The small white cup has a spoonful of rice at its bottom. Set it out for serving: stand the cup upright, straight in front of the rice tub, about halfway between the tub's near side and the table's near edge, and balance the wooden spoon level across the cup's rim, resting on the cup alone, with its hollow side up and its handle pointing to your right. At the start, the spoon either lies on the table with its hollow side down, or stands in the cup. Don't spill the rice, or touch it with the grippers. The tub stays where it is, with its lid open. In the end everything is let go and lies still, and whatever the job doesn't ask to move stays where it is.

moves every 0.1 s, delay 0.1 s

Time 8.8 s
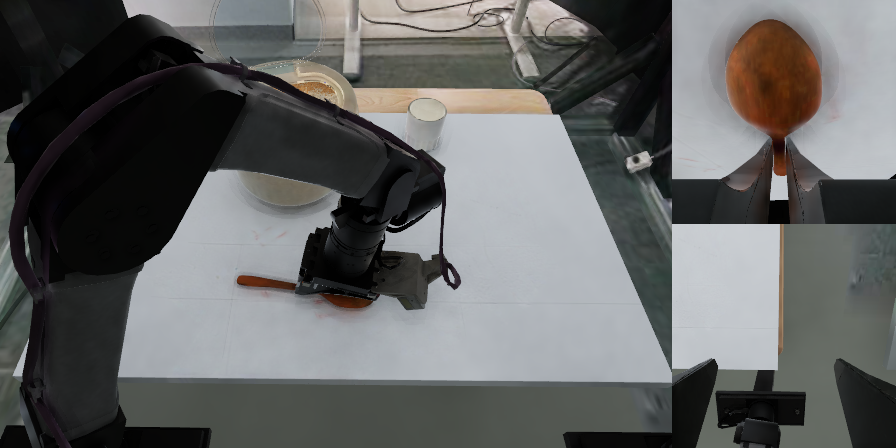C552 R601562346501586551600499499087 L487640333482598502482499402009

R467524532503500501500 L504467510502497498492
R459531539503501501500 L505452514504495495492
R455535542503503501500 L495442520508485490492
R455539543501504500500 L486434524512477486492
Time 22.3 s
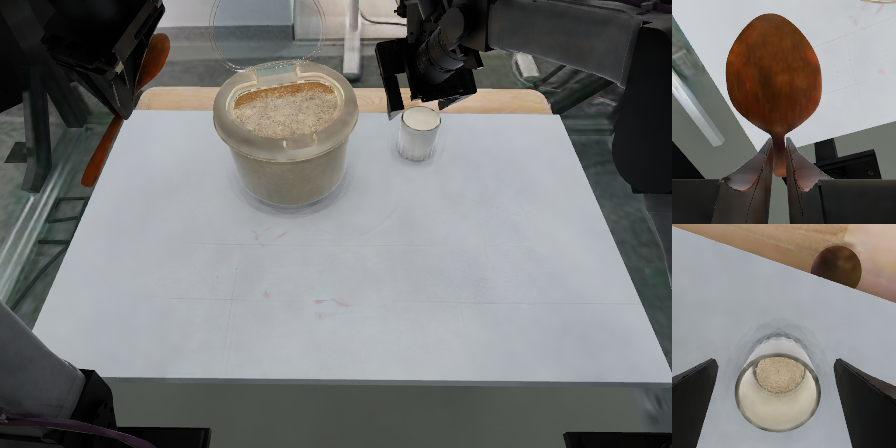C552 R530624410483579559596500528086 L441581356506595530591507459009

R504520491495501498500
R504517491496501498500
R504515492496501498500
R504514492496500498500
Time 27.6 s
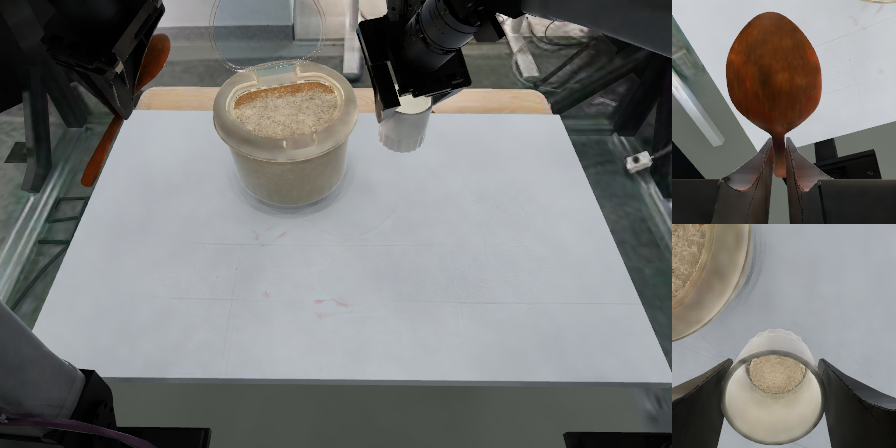C552 R516597375477581553592501538062 L441581356506595530591507459009

R465512445500501498490
R464517449501501499490
R463525457
R463533461501502498490
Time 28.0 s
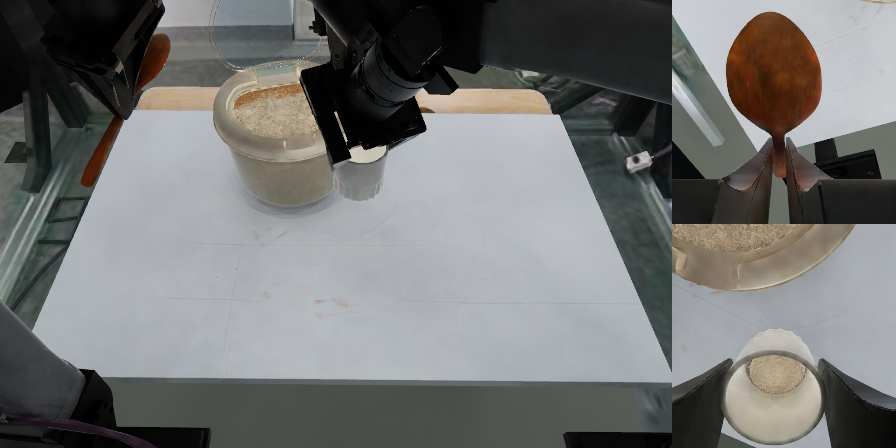C552 R500600357474582551590502543062 L441581356506595530591507459009

R463542465501503497490
R462553467500503495490
R467554470500503494490
R471549474500503495490
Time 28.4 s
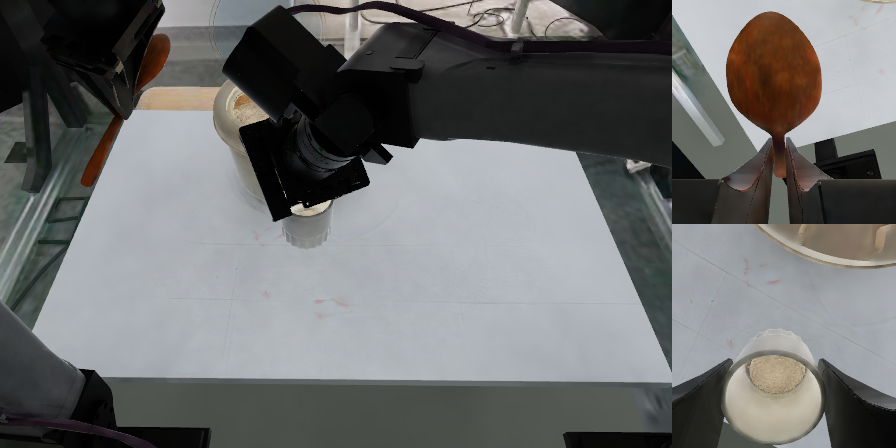C552 R485610344471581551589503546062 L441581356506595530591507459009

R480537485502503497490
R486528493503503499490
R494522500503503500490
R500523501503503498490
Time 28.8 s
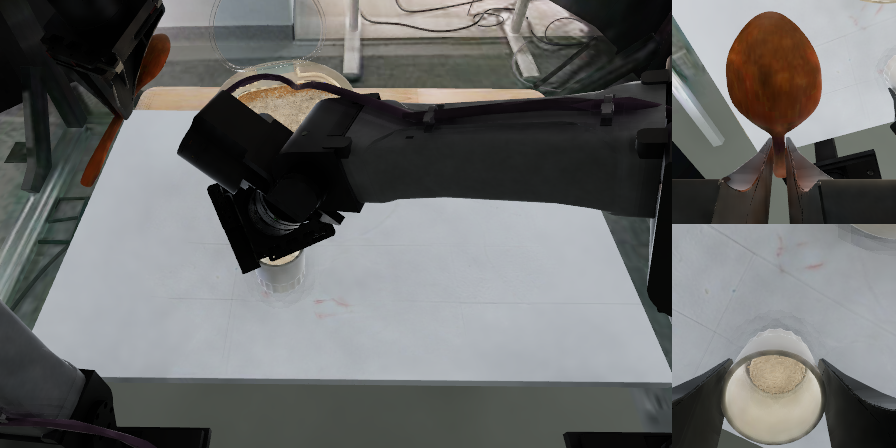C552 R476621339472582550589502546062 L441581356506595530591507459009

R506525499502503496490
R510530497501502494490
R511529496500502493490
R510526496500502494490
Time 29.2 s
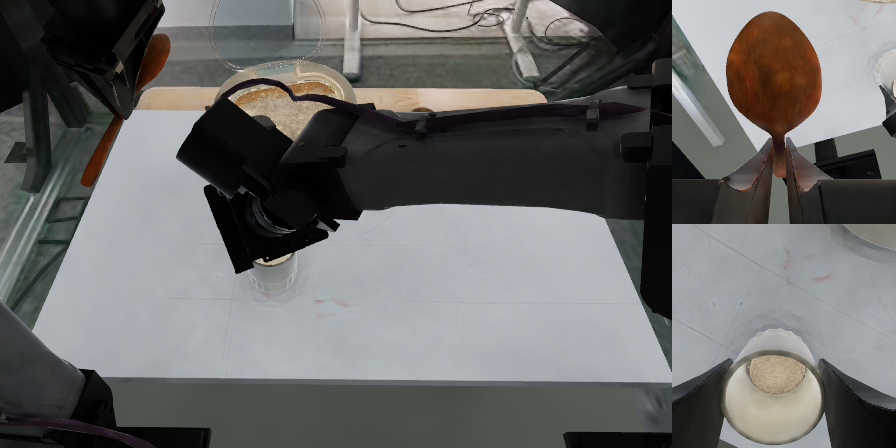C552 R475623340470580552589504545062 L441581356506595530591507459009

R510522496501502494490
R510520496501501495490
R510519496501501495490
R510518496501501494490
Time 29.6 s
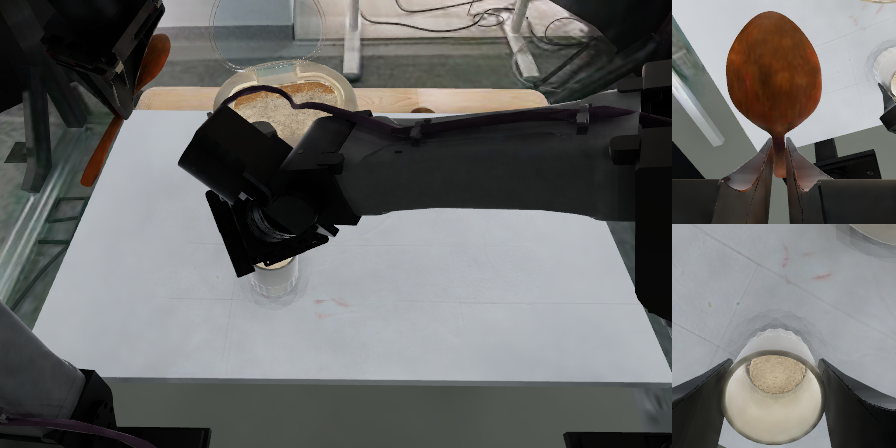C552 R475625340471581551589504545062 L441581356506595530591507459009

R509516496501501494490
R508515496501501495490
R508514496500501495490
R506511498500501497490
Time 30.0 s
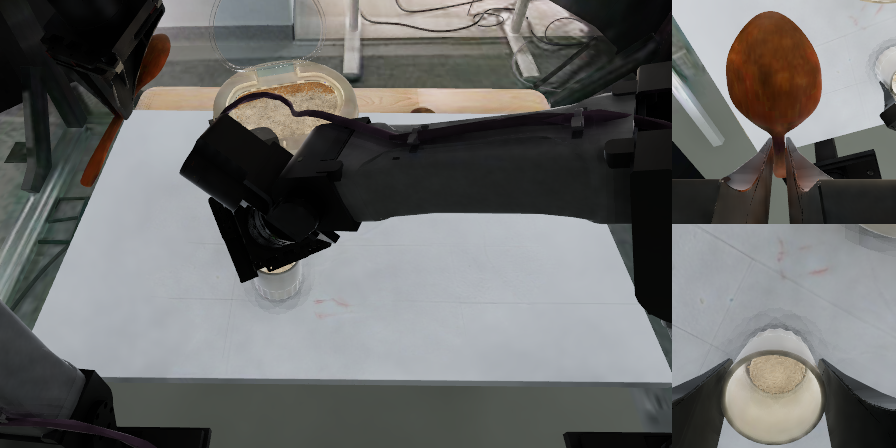C552 R476627339473581552589501545062 L441581356506595530591507459009

R503505500
hold
hold
hold
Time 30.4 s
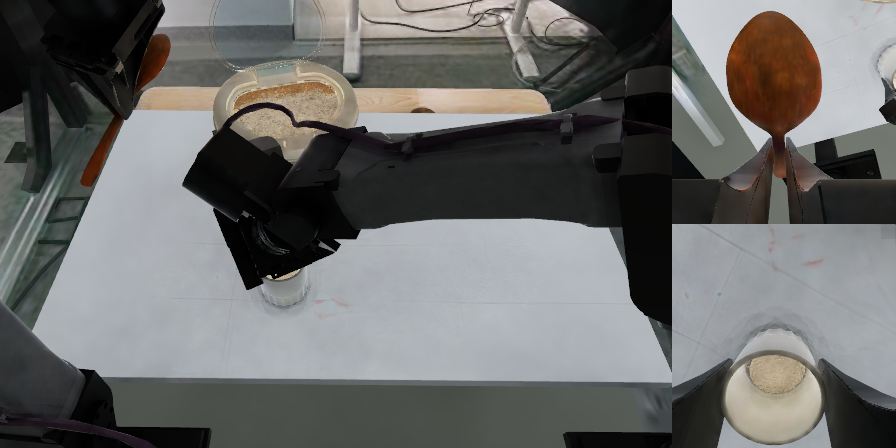C552 R478629339476582552590499544062 L441581356506595530591507459009

hold
R499499500500500500526
R499499500500500500526
R499499500500500500518
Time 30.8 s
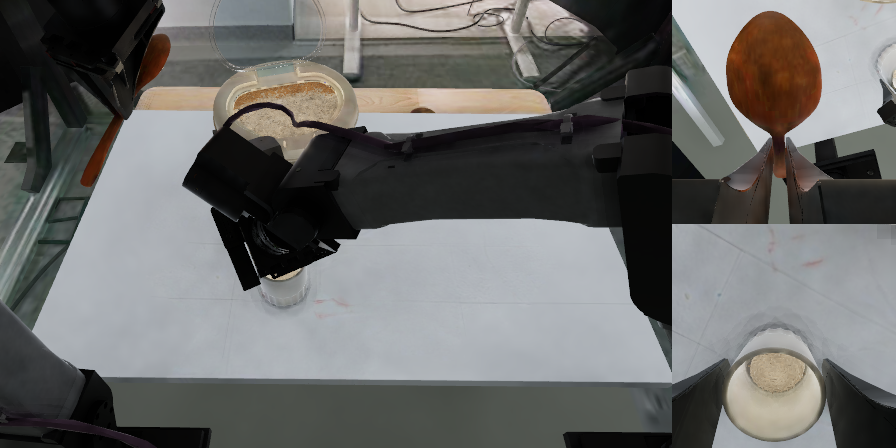C552 R478629339476582552590499544077 L441581356506595530591507459009

hold
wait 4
R496490502
R493480503
R492462504 L502497500502499497492
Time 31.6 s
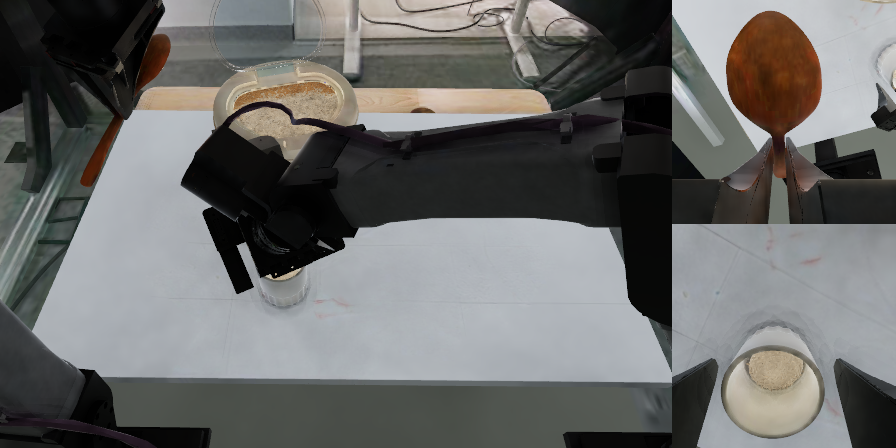C552 R478628339477582552590498544086 L441581356506595530591507459009

R493450503 L505494501505497493492
R506448503499497512500 L510489502509495487492
R519449504498495522500 L514486501511493482492
R538453499495492527500 L523486498512492475492
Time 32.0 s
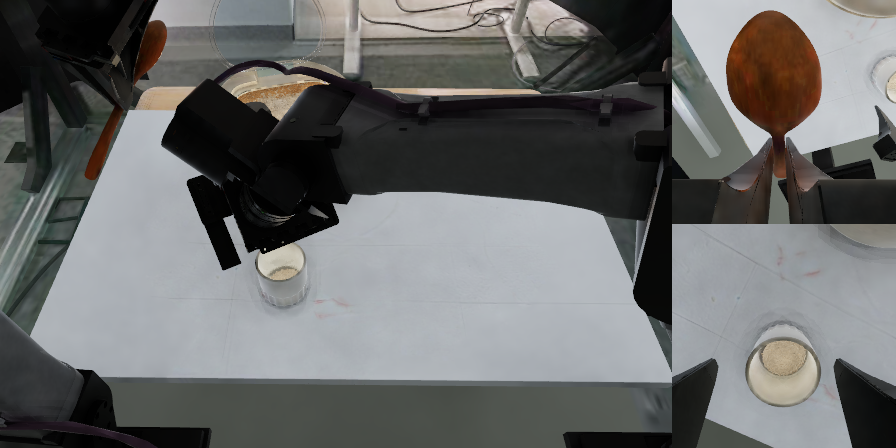C552 R476616339472581552589503545086 L441578357510592538592505462009

R549453502493491531500 L531486498512493469492
R551460498492489531500 L543489495508496464492
R549469491491486531500 L553492493505499461492
R546473487491484531500 L564497490501504460492
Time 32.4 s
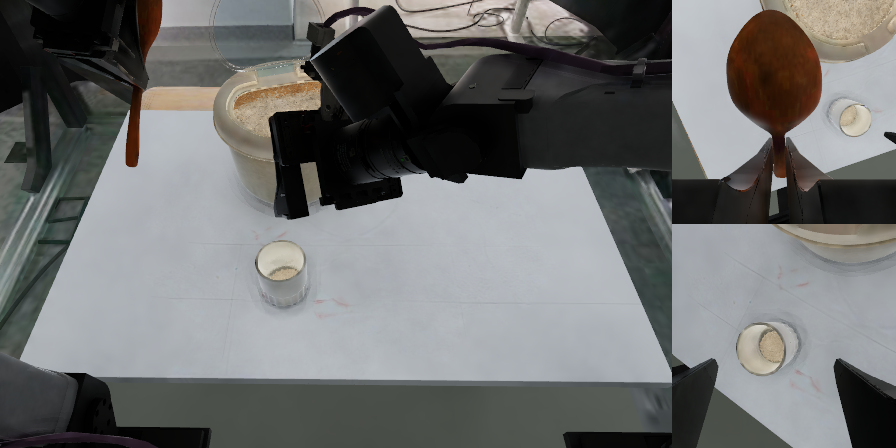C552 R491601343444566550582534546086 L449572359530578555594487468009

R545473484491482532500 L569500487498507459492
R544471483492481533500 L574501484495510459492
R544470480492481533500 L576501481493512459492
R544470477491481534500 L575502479491513459492
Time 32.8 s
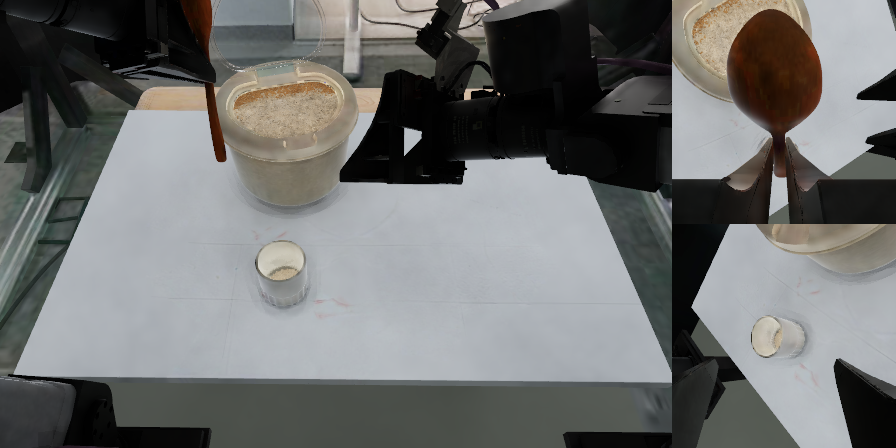C552 R507593346421544543561561551086 L468571359559556558581457460009

R544469475491480534500 L572503476490513460492
R541472473490480532500 L570504474488514461492
R539476470488479529500 L568506473485514463492
R533484469487481523500 L561509474483514466492
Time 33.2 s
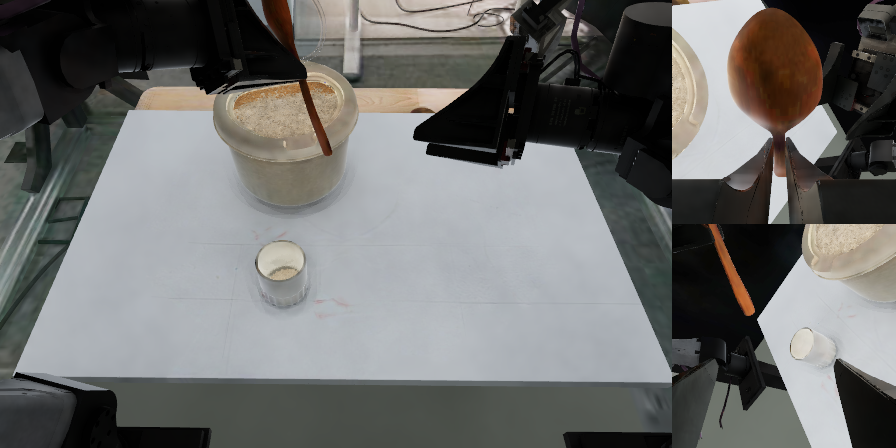C552 R522581347407509535529576558086 L491568357583522551551434445009

R528494472484482517500 L555513478482513470492
R521503477482485511500 L543521484480511477492
R518505482482488507500 L535522489480509483492
R512507485485492503500 L525519494483506488492
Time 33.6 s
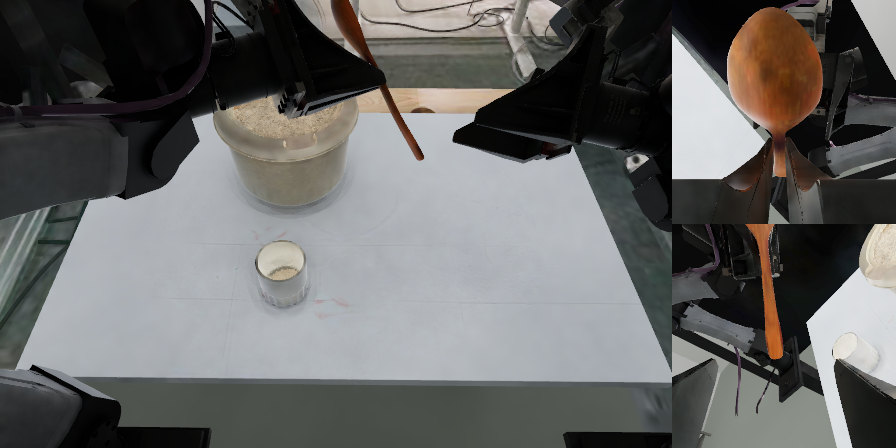C552 R529574343403488522503580560086 L509566351593494537518421441009

R508508488488494500500 L520515496487504491492
R505508490492496499500 L511515498489502495492
R505507493496498499500 L506515500491500498492
R505507494 L503514500493500500492
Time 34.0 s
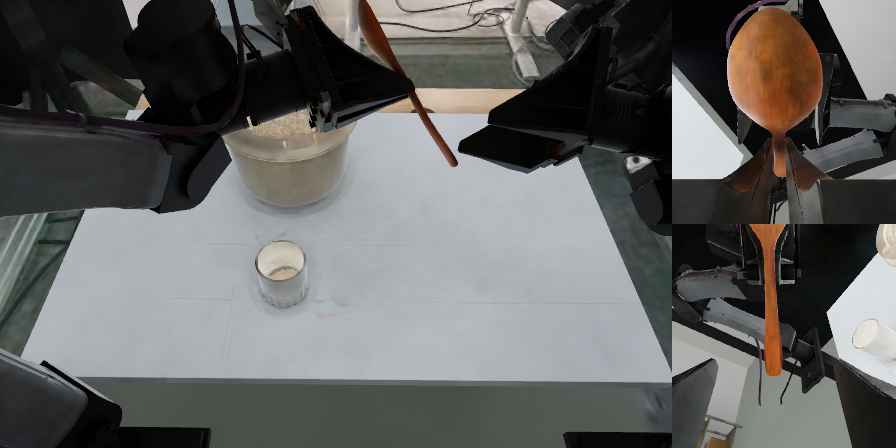C552 R530574341403487518498586551086 L514567349593487533507416447009

R505507494 L502513500495500500492
R504505495 L502513499495500501492
R503502497 L502514499495500501492
R502499498 L502512500496501501492
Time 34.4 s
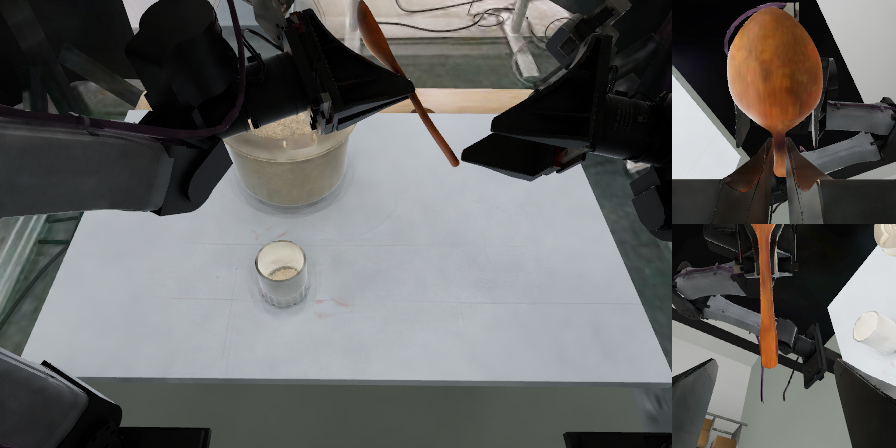C552 R531576340402489518499587549086 L514568349593487534506414449009

R501499499 L501508500
L501503500
hold
R500498499
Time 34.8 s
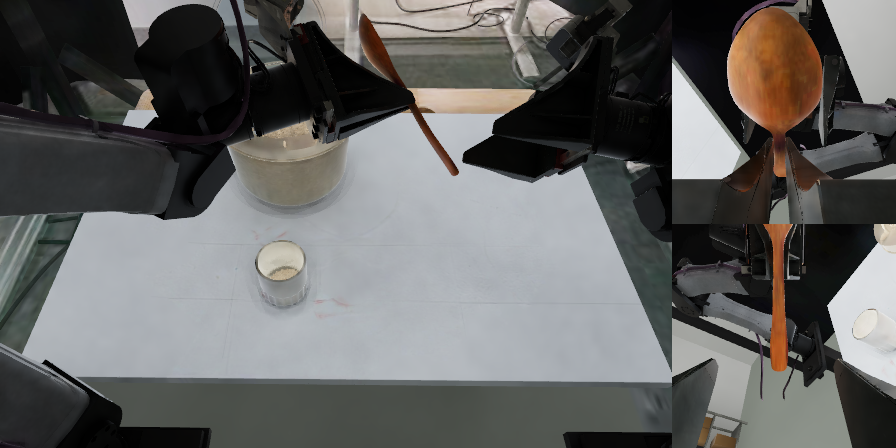C552 R532576340402489517499587549086 L515571350593489534507413452009

R500498499
hold
hold
hold
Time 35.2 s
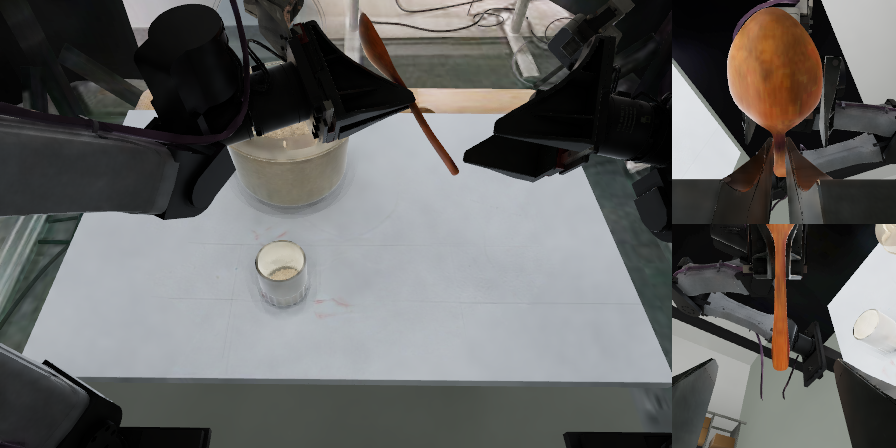C552 R532576339402489517499587549086 L515571350593489534507413452009

hold
R490500502500500500460
R481500503499500500460
R474499504500501500472
R471496505502502500492
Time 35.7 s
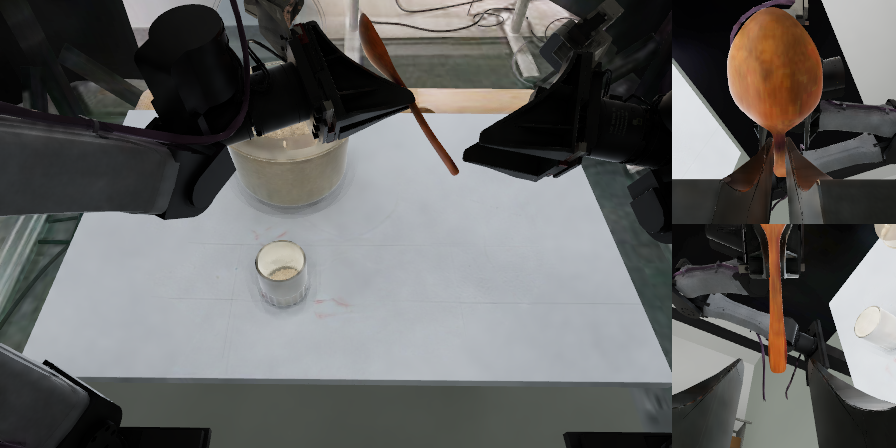C552 R529577339402490517499589546046 L515571350593489534507413452009

R474493508504503501500
R478490509506503501500
R482491509505503501500
R485493508504502501500
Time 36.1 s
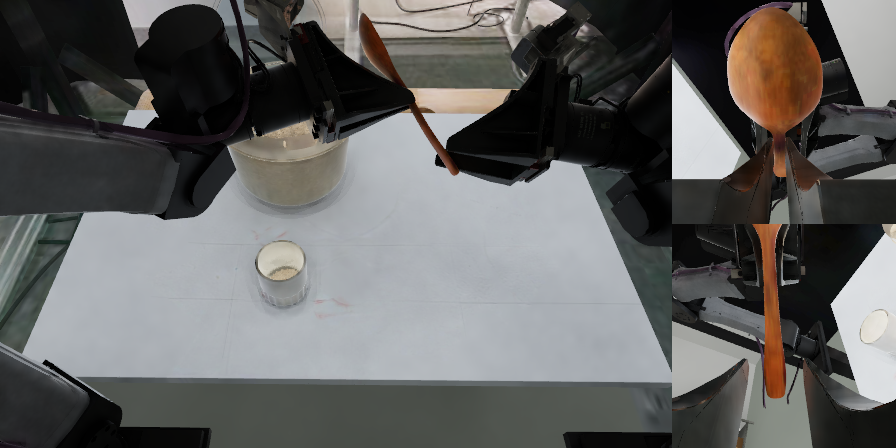C552 R523578338402491517500589545040 L515571350593489534507413452009

R489494508504502501500
R492494508503501501500
R493495508
R493495507
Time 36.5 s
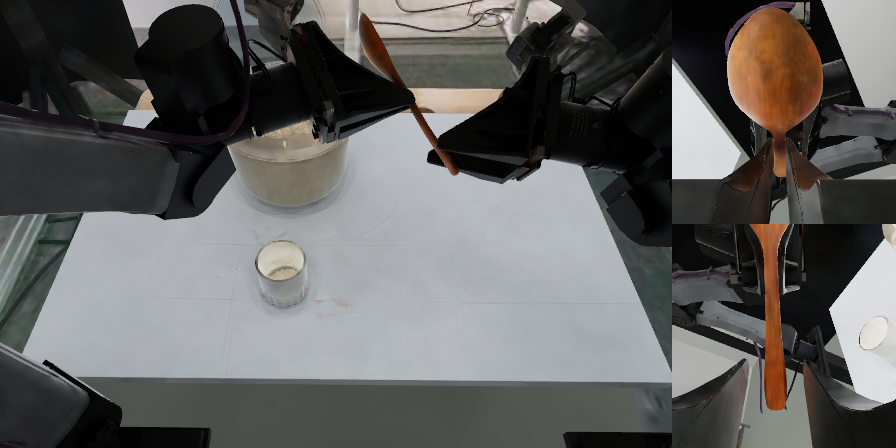C552 R521577339402490518500588547040 L515571350593489534507413452009

R493495506
R493495506
R495496505
R497498503
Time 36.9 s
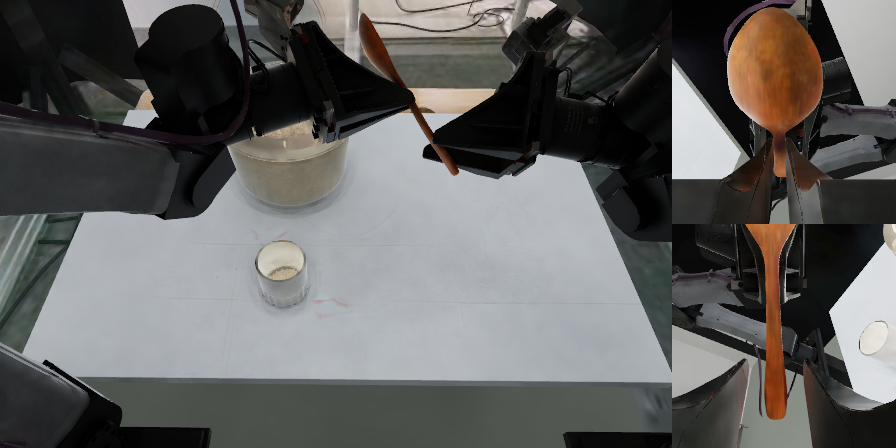C552 R520576340402490518500588548040 L515571350593489534507413452008

R499499501
hold
hold
hold
R500499500500500500460
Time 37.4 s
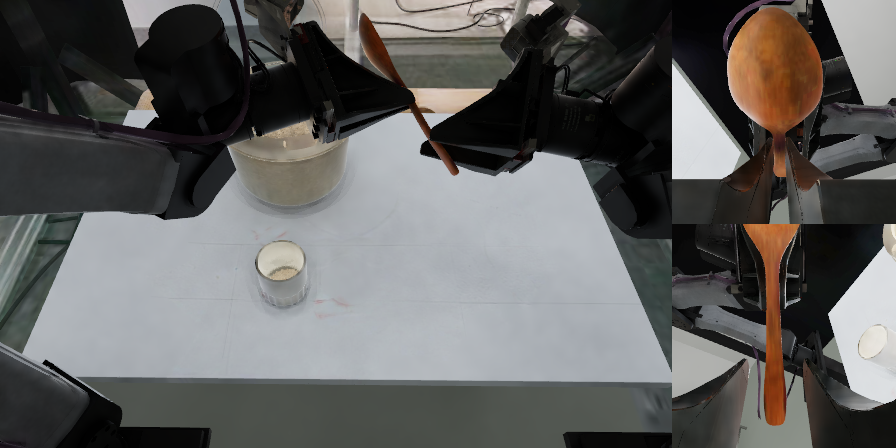C552 R519576340402489518500587548040 L515571350593489534507413452008

R500500500500500500460
R500500500500500500483
R500500500500500500487
R500500500500500500487
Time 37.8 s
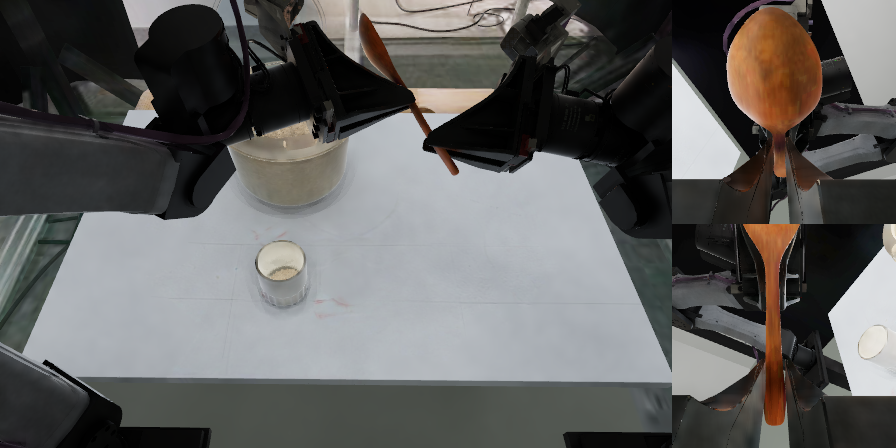C552 R519576340402489518500587549013 L515571350593489534507413452009

R500499500500500500487
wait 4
L500499500500500500527
L500499500500500500527
L500499500500500500520
hold
hold
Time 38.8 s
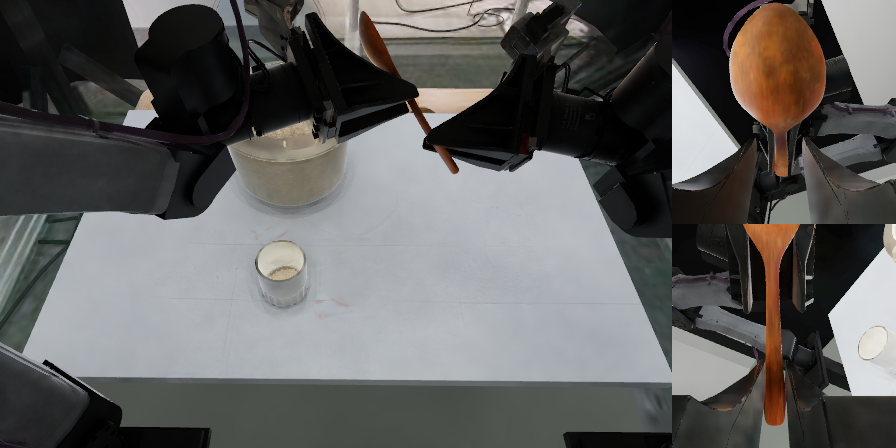C552 R519576341402489518500587549013 L515571350593489534507413452034

hold
L491501496
L481502493
L466504491500498502500
L454505492500496505500
L450505506498491513500
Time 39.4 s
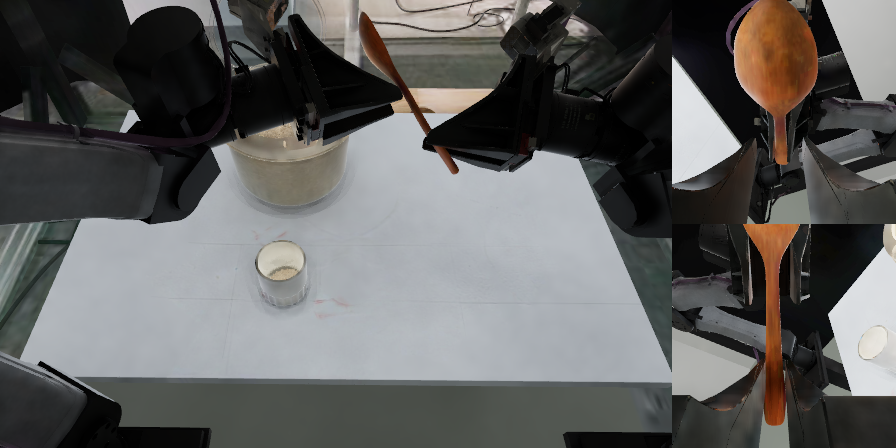C552 R519576341402489518500587549013 L509571349593490535508412452034

L450505518499487520500
R497506499503499497490 L451497529504485523500
R495511498506497494490 L450485535512484525500
R491516497513495490490 L449484538513484527500
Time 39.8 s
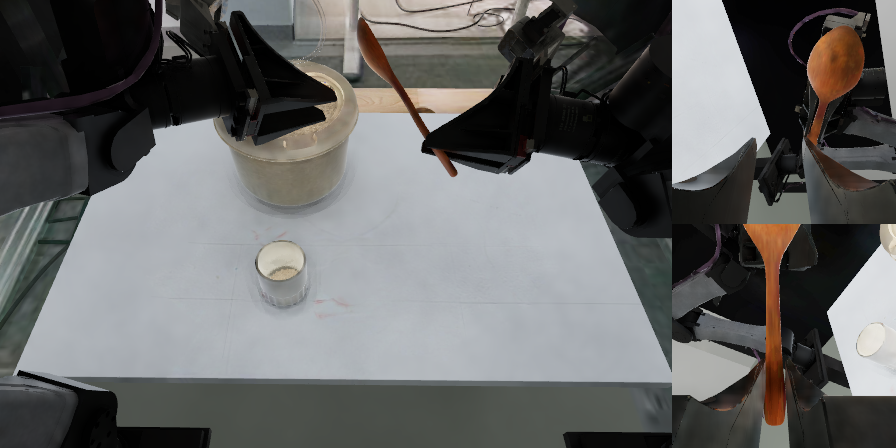C552 R519578341402492518501588547013 L493575355587516547533410470034

R488518496519492488490 L447489542512483529500
R485523493527489485490 L445492545511482530500
R483527493532486483490 L444499548508481532500
R481528494536484482490 L446504544506481530500
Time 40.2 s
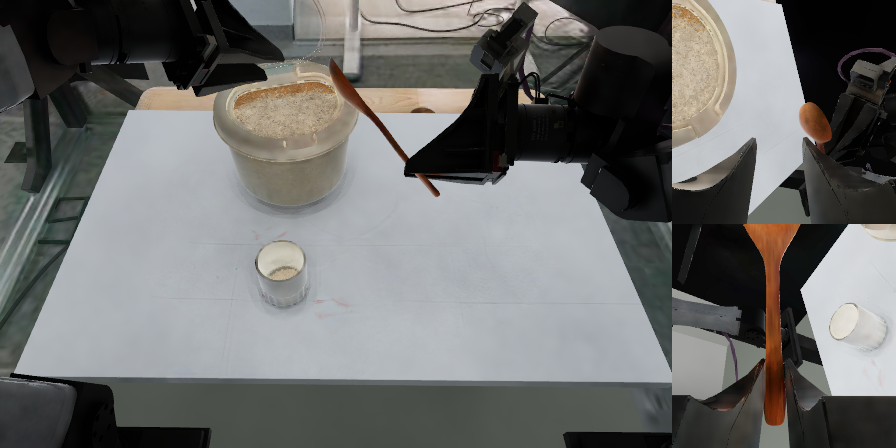C552 R514587339401509512513584553013 L478571366571536560560424475034

R480528498539483482490 L449503540505482528500
R479530502540484482490 L455503532504485524500
R479532505540485482490 L461502527503487520500
R479532507538485482490 L472503517502491514500
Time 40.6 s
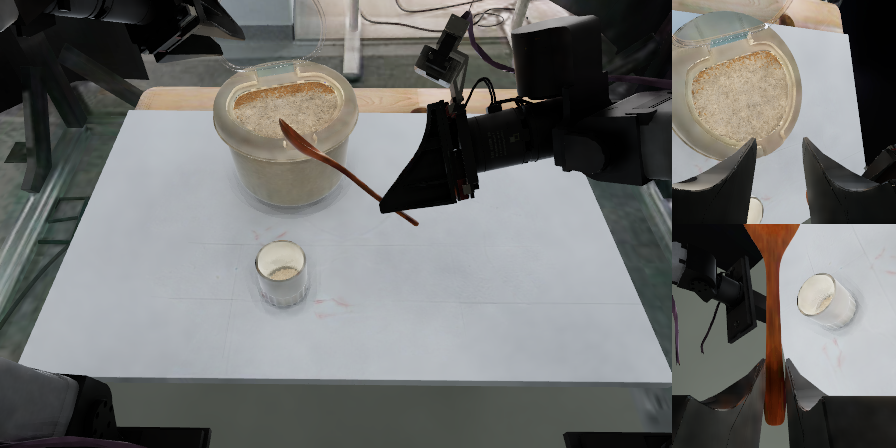C552 R508596335405531498519563575013 L466571377551549570579441484034

R478533508536486481490 L480503510502494510500
R478533508535486480490 L486503505501496506500
R478532508533487480490 L488502504501497505500
R481529509529489482490 L490502503500497504500
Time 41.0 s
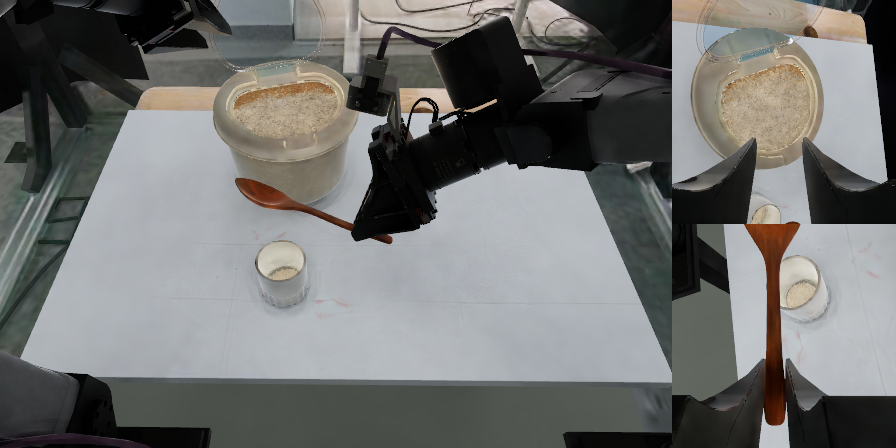C552 R500606333415553496515532594013 L463572379545552573584447486034

R483526509525491484490 L490502503500498504500
R488521509519493486490 L492501503500498503500
R490517508515495489490 L495502502
R493513507511497492490 L498501501
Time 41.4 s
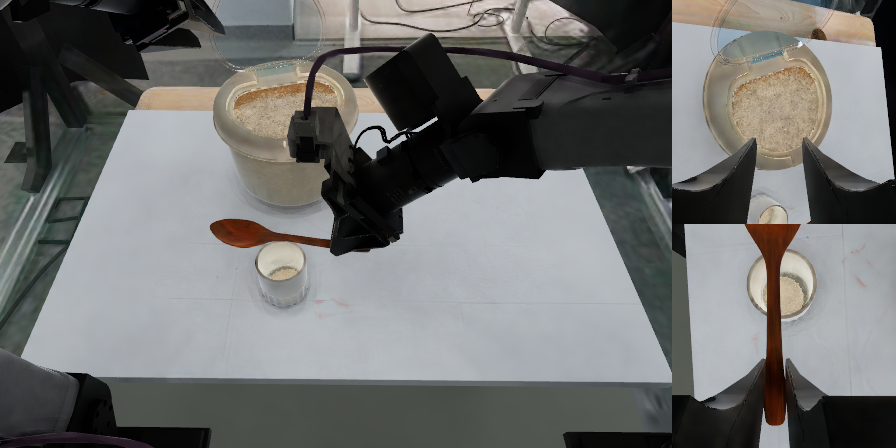C552 R495613334426568501508506600013 L460572380542553574586450488034

R494511505508497494490
R497508503505498496490
R498506503502499497490
R499505502
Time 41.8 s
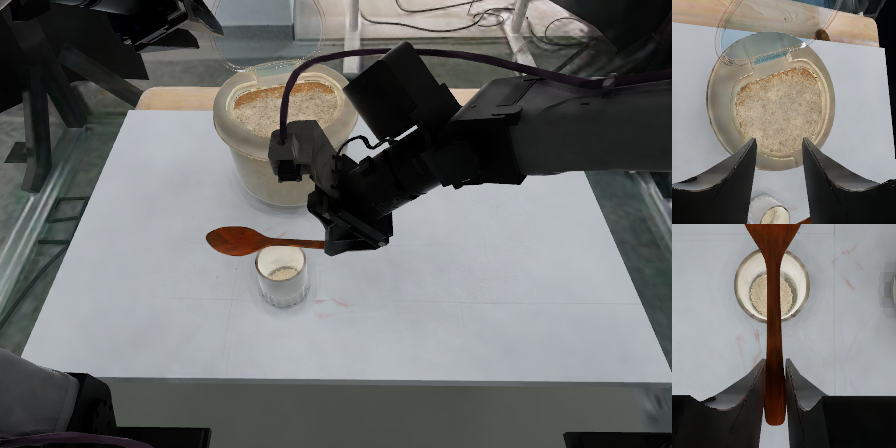C552 R493615335431572506505497600013 L460572380541553574586450488034

R497505501
R497505500
R497505499
R498504499
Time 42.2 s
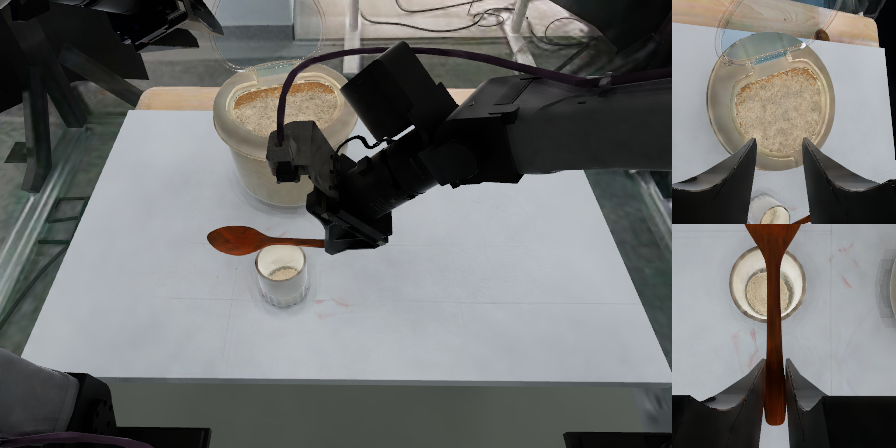C552 R493616335432573506505496600013 L460572380541553574586450488034

R499501499
hold
hold
hold
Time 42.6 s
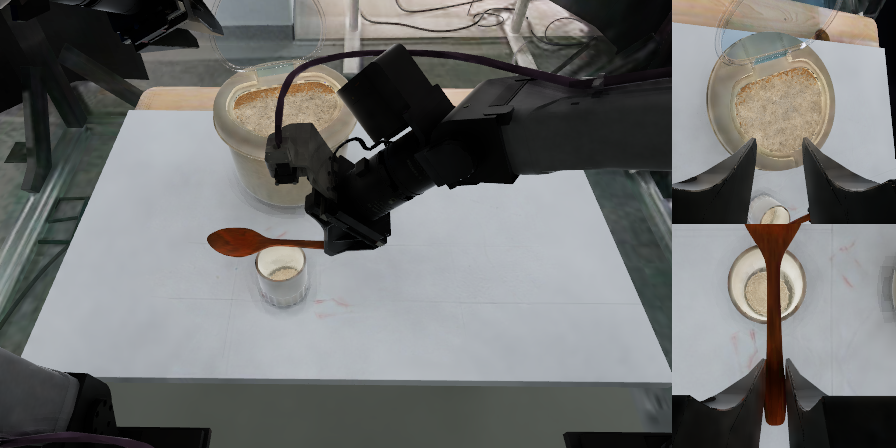C552 R493616336432573506505496600013 L460572380541553574586450488034

hold
hold
hold
hold
